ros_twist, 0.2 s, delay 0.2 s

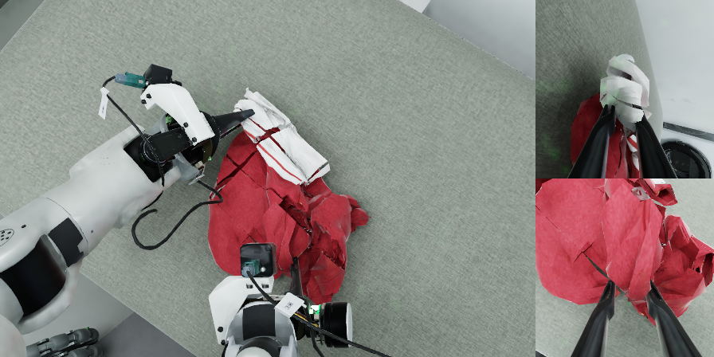R 254 48 81, 70 23 -67, 49 -84 22, 21. L 386 179 68, 81 -34 -47, 35 -37 86, 9. Camera 159 12 812, 22 13 -97, 51 -86 0

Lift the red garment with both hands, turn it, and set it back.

right_twist: {linear: {x: 0.053, y: -0.030, z: 0.161}, angular: {x: 0.00, y: 0.00, z: -0.02}}
right_gripper: {position: 0.000}
left_twist: {linear: {x: 0.051, y: -0.027, z: 0.162}, angular: {x: 0.00, y: 0.00, z: 0.00}}
left_gripper: {position: 0.000}
